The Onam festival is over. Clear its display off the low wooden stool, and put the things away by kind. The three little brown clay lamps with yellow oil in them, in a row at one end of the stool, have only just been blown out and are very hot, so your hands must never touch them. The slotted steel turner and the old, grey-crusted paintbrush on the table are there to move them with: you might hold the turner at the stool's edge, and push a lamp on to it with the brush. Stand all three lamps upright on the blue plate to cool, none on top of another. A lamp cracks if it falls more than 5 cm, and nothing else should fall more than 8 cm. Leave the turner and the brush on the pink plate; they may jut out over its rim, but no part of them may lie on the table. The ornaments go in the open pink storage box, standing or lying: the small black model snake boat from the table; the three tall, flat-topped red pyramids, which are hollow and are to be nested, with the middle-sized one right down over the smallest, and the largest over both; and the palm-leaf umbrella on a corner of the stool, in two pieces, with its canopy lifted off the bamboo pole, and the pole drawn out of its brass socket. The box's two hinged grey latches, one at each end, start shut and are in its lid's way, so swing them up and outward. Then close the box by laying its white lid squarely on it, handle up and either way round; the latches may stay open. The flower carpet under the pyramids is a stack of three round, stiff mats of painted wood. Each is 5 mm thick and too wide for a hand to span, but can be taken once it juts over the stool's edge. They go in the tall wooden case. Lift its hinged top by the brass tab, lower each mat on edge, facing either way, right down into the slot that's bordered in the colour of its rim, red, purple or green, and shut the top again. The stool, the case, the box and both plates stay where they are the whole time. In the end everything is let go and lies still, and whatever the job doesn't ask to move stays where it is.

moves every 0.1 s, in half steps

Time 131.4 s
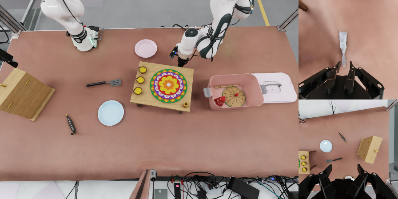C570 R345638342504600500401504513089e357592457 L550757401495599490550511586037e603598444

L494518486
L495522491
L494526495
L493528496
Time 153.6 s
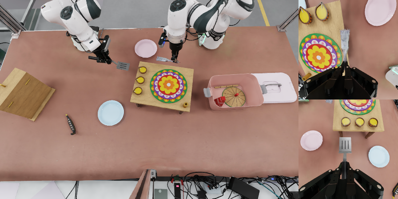C570 R430709394529595493481499402020e354593488 L534707389509599489530508595006e614592466

R591514473 L454482440494488486495
R571518472 L449484435494488486495
R552518472 L449486435493488488495
R537514474 L450486433491486487495
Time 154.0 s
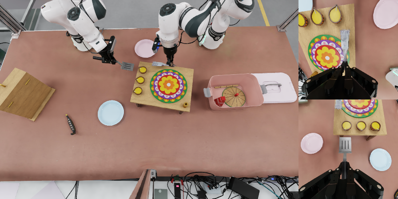C570 R437710394528596495482500402020e358592483 L527704381514598488525508597006e607594457

R533510478 L457504446493490488495
R530506479 L466522461494492490495
R528508485 L475530474494494490495
R522512491 L485532486495496493495
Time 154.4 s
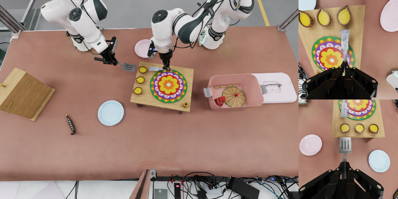C570 R440710391529596494481499402020e359592481 L523708376518598489521508597006e602596449

R512514497 L489524490494498495495
R504512500 L492518494493500496495
R499504502 L490514493491500496495
R496498503 L490514493490500497495
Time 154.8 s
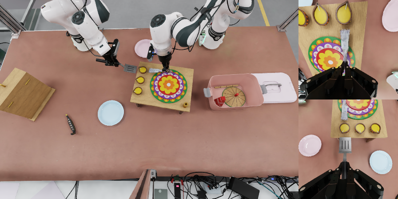C570 R441712391528596495481500402020e361591477 L523711375519598489520507598006e600597447

R496494503 L489516495492500498495
R496494503 L489518495492500498495
R496494505 L491514496492502498495
R496494505 L492508494492502498495
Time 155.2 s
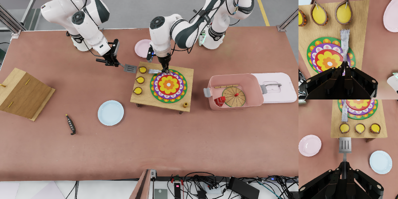C570 R441712391528596495481500402020e361591477 L522713375519598490520507598006e600598446

R496494505 L494504495492502498495
R496494505 L494500495492500498495
R496494505 L494500495490500497495
R496494505 L494498495490500497495
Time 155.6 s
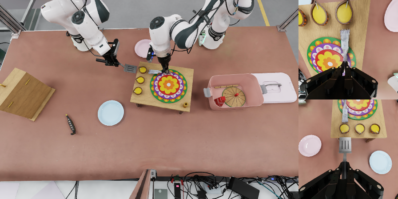C570 R441711390528596495481500402020e361592477 L522713375519597488520508598006e599598446

R496496505 L494500499494502499495
R495500506 L496502500
R495502506
R495504506
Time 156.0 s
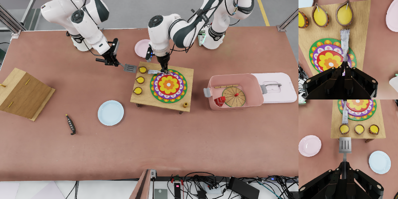C570 R441711390529596494481500402020e361592478 L521713375520597486521510597006e599598446

R496504505
R498502504
hold
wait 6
R513506502501500503490 L498498504
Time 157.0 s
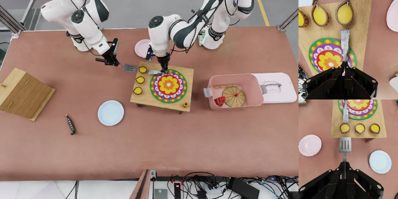C570 R441711391528596494481500402020e361592478 L521714374520597486521510597006e599598445

R523512502502500505490 L496498505
R526516502 L493498505
R527520500 L492498507
R525524494 L489498508
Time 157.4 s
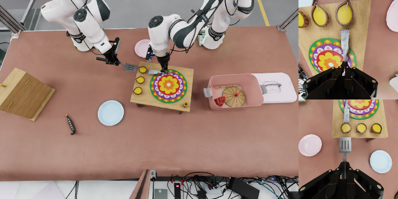C570 R442712393526596494481499402020e361592479 L521714375520597486521510597006e599598445

R520528490 L488498510
R519528489 L487498509
R520524487 L487498509
R520522487 L480498508
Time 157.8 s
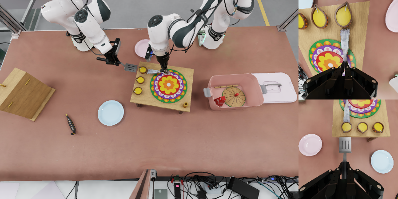C570 R442713393526596495481500402020e361592478 L520714376519597486521510597006e599598446

R520518485 L476498508
R520518485 L464498509
R520518485 L454498509
R519516485 L446498507
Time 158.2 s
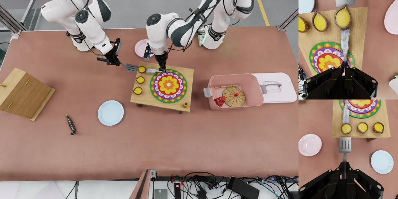C570 R443714393526596495481500402020e362592477 L517713377518597485521511597006e598599445

R515514487 L443498508
R510508489 L446500507
R506502492 L452500508
R505496494 L457500506501498494495
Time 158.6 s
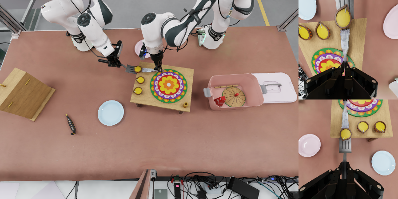C570 R444716392525597496481501402020e364591474 L511713378518597485522511597006e596600443

R506492496 L469498505501498494495
R505492498 L473498505
R505492498 L475496506
R505492498 L475496506
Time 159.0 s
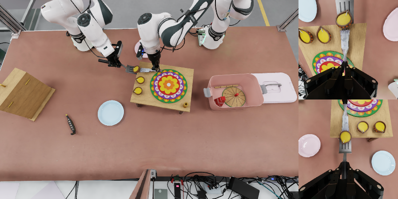C570 R444716392525597496481501402020e364591473 L508713378518597485521511597006e593602442

R505492498 L473496505
R505492498 L475498506
R504492497 L479498506
R503494499 L485498504
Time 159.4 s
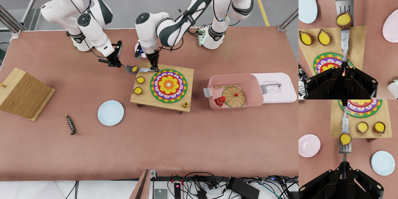C570 R444716391526597496481501402020e364591473 L506713378518597485521511597006e592602441

R503494499 L488498503
R502496501 L489498504
L489498504
R495500502 L492500503
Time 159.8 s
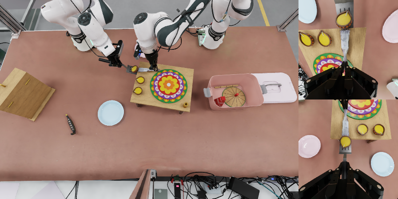C570 R445715391526596495482500402020e364591474 L505713379520597485521510597006e591603440

R492502503 L496500500
R492502503
R492502503
R492502503 L504500497
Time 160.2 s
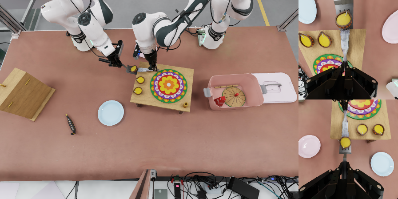C570 R445715391526596495481500402020e364591474 L504713379520597486521510597006e590604440

R492502503 L505500498
R494502504 L505500498
R493502505 L503500499
R493502505 L503500499
R496502505
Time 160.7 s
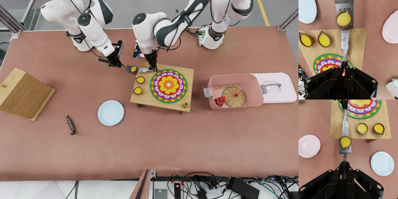C570 R445715391526596495481500402020e364591474 L504713379521597486521510597006e590604440

R496500503
hold
R499496502
R501496503
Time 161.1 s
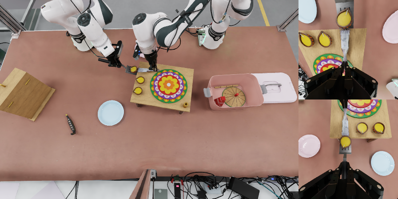C570 R444715391526597495481500402020e364591474 L504713379521597486521510597006e590604440

R501496503
R501496503
R501496503
R501496503
R501496503
R501496503
R476500508499500493490 L530496497
R452504512497500488490 L558492490
R428510511496500485490 L583486485
R413512509493500483490 L600480482
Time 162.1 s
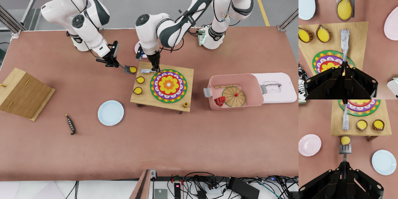C570 R439717392531595496481502402020e361591476 L510713377522596485521510597006e593602441

R419516483493500488490 L584484474
R429520459494500490490 L560488467
R448520446495500496490 L533494469504498506495
R459524429 L511502463504498506495
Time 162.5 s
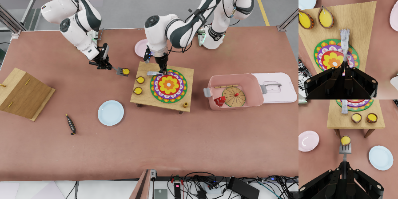C570 R428718389535593494481501402020e357591477 L519711371522596484521512597006e597599444

R464532418 L499506457505500504495
R467540404 L491508449505500504495
R477540411 L486508455505500504495
R478542403 L481512448505500503495
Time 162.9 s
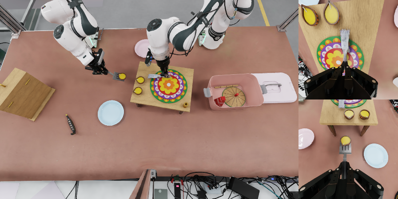C570 R421720380536593493481500402020e359591471 L521711366521596484521512597006e597600441

R476546399 L478514440
R471546390 L477516433
R475542405 L482514442
R473544405 L487512458
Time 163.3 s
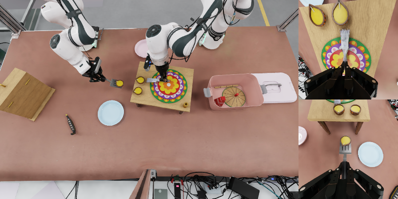C570 R417723370536593493481500402020e362592463 L519712359520597484521512597006e595603437

R471544404501500503490 L490508475
R468546397 L494504486
R474542412 L496500489
R472544411 L497498492
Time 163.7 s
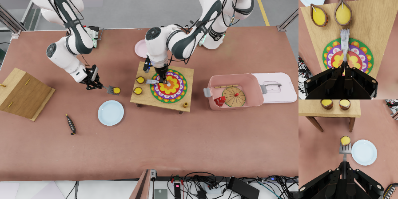C570 R413727358535593492480498402020e366593454 L518713357520597485520511597006e594604436

R471546408505498503490 L497500492
R468548402 L497500492
R472544415 L496504494
R470548412 L497504496
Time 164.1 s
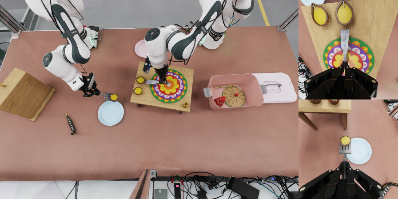C570 R408730347534594492480499402020e368597444 L518713356520597485521510597006e594605435

R468550411 L497504501
R465552403
R470548416
R469552414504500502490 L501496503
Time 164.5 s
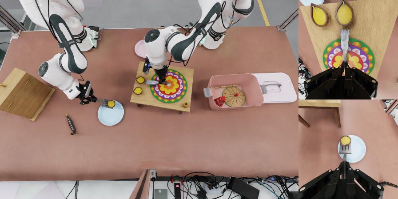C570 R403733336533594492480499402020e370600435 L518714356520597486521510597006e594605434

R468554411 L502496501
R464556405505498503490 L504496502
R471550423505498503490 L504498502
R475558432506498514490 L504498502
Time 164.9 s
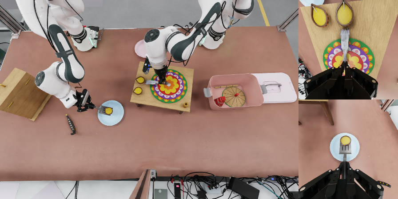C570 R399736325533594492479499402020e372605427 L518714356520597486521510597006e593605434

R482566442509496527490 L504498502
R493570459512496539490 L504498502
R505570471513500546490 L504498502
R511558478512500544490 L504498502
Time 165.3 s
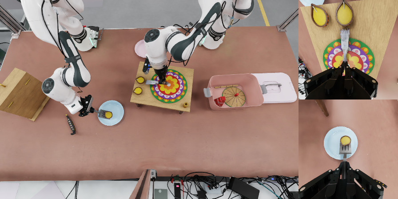C570 R398741321520598495481499402020e376609423 L518714356520597486521510597006e593605434

R511544483511500541490 L504498502
R502530483509500536490 L504498502
R494522481508502533490
R489516481507502530490
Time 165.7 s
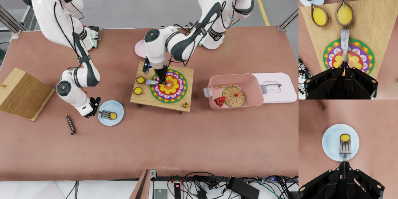C570 R402742321503600499481500402020e383613422 L518714356520597486521510597006e594605434

R486518482507502528490
R486518484506500525490
R483520485506500525490
R472520489505500522490
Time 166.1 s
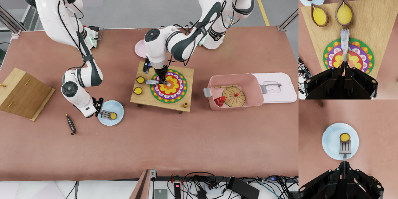C570 R403740320495600501481500402020e386614422 L518713356520597486521510597006e594605434

R465520490505500522490
R457518492504500520490
R454514493505502518490
R449504495504502515490
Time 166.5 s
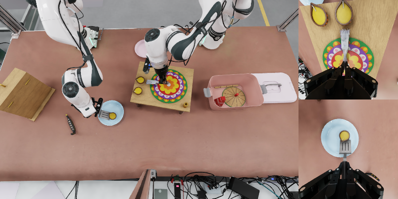C570 R400738320491600502481500402020e386614422 L518713356521597486521510597006e594605434

R445494498504502511490
R449484500501500503490
R455480505501500498490
R462480510501498494490
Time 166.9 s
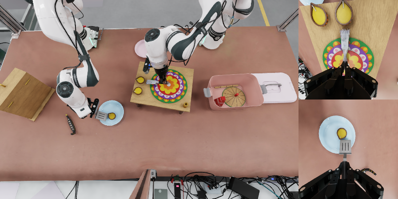C570 R395735318491600500479498402020e385612423 L518713356521597486521510597006e594605434

R464486518502496492490
R472492522503496490490
R478498523503496490490
R484502519503498490490
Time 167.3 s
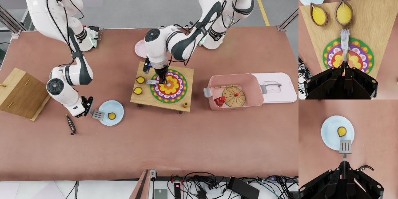C570 R391731319494600500480498402020e381609425 L518713356521597486521510597006e594605434

R488504516503498490490
R490506515503498490490
R491512514502498492490
R494516513503498495490
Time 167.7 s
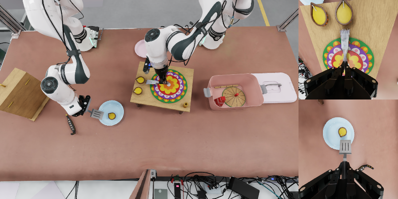C570 R390728319498600500480499402020e379608426 L518713356521597486521510597006e594605434

R496518513
R498520513
R497520510
R497520510
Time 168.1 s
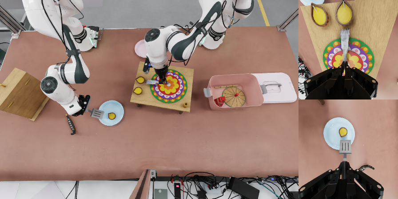C570 R390729320499600500480500402020e379607426 L518713356520597486521510597006e594605434

R496518507
R496512503
R498508499
R499504497
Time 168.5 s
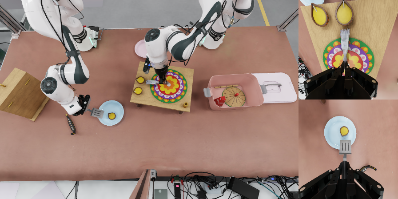C570 R389731321499600501481501402020e378608426 L518713356520597486521510597006e594605434

hold
hold
hold
R516490521498500495490
R531480546496500489490
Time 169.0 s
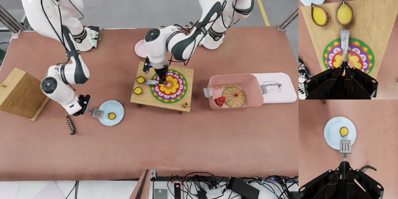C570 R390731321500600500480500402020e378607427 L518713356520597486521510597006e594605434

R544470570496500485490
R536468569498498486490
R538462577496498485490
R539460579497500483490
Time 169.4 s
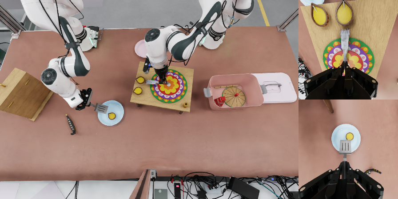C570 R396727330508600499481500402020e375602433 L518713356520597486521510597006e594605434

R545462586495500482490
R536470573498500486490
R537468574496500485490
R540466577496500485490
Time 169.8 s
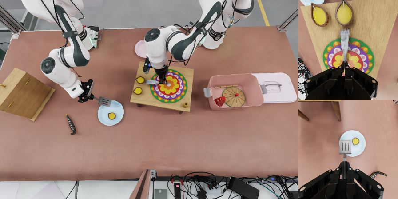C570 R401724338514599498481500402020e371598441 L518713356520597486521510597006e594605434

R545464582495500482490
R536468569496500485490
R538466572496500485490
R540464573497500483490
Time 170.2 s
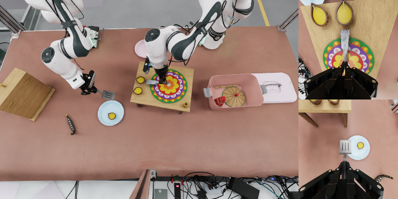C570 R407720349523597496481500402020e366594451 L518713356520597486521510597006e594605434

R547462581496500480490
R539468566496500485490
R539464570496500485490
R542462574495500482490
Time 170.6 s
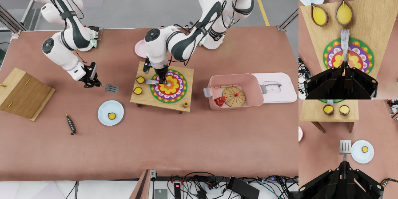C570 R413716359530595495481501402020e361592459 L518713356520597486521510597006e594605434

R550458580496500480490
R539464566496500485490
R550466562496500485490
R560470556496500485490
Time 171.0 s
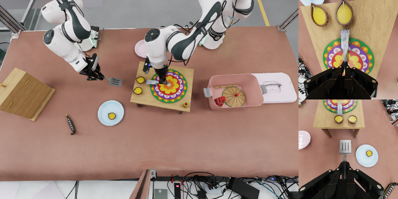C570 R419712368537593493481501402020e356591467 L518713356520597486521510597006e594605434

R566474552495500487490
R567482535498500490490
R562490519
R553494506
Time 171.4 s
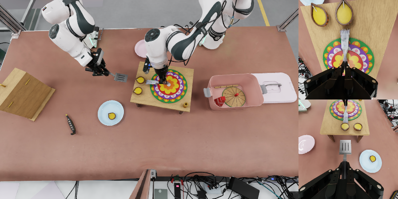C570 R428711373542591492483500401020e355591469 L518713356520597486521510597006e594605434

R546498496
R542500492
R541504489
R540506486
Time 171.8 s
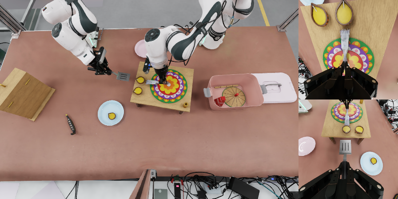C570 R431710375542590492483499401020e355591469 L518713356520597486521510597006e594605434

R541506484502506501490
R542506483504506502490
R543504481
R536504480
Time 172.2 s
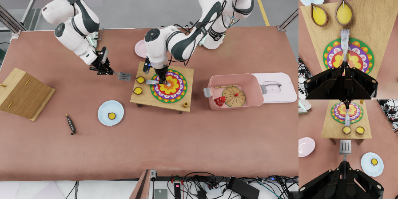C570 R434711375542590492483499402020e357591468 L518713356520597486521510597006e594605434

R530502479
R526502479
R525502481
R524500483
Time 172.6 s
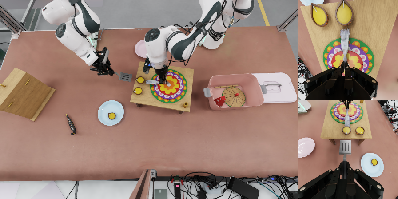C570 R435711374542590492482499402020e358591467 L518713356520597486521510597006e594605434

R524500483
R521502484
R515504487
R508504493
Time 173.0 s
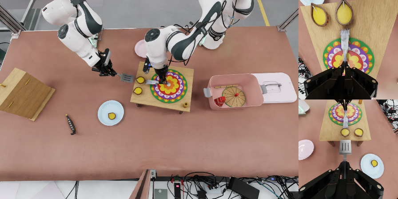C570 R438711372542591492481500402020e360591465 L518713356520597486521510597006e594605434

hold
R497498501
R496494505
R496494505
R496494505
R496494507
R496494507
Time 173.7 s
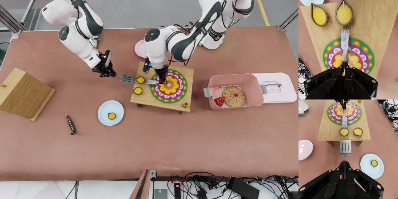C570 R438712371541591492480501402020e361592464 L518713356520597486521510597006e594605434

R498494508
R498494508
R496494507
R496496507
R495498506
R494500508
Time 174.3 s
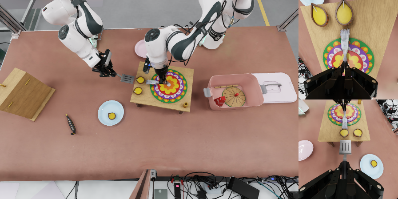C570 R438711371542591492480500402020e360591465 L518713356520597486521510597006e594605434

R496502507
R497502505
hold
hold
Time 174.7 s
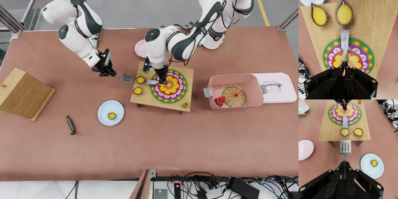C570 R437711372542591492480501402020e360591465 L518713356520597486521510597006e594605434

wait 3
R512506497 L497500501
R524512496 L495500502
R526518497 L492500503
R523522494 L492500503
R517528488 L486500502
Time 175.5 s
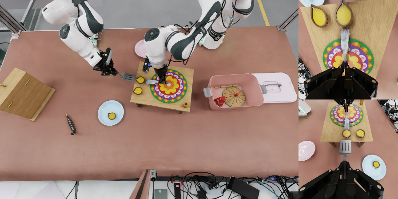C570 R440711374543590493481502402020e360591465 L518713357520597486521510597006e594605434

R511532483 L481500502
R507532481 L472500502
R506528478 L463500502
R506524478494500504490 L459500502
